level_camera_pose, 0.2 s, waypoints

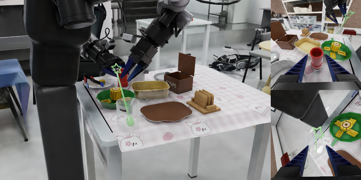R -36 332 944, -66 73 -18, 32 49 81, 63. L -63 411 1219, 65 26 -71, -74 0 -67, 65. Camera 495, 0 37 93, 100 1 0
R491583486434573482532549581063 L484603555565526429426500433065

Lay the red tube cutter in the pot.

R491583486434573482532549581064 L484604555565526429426500433066
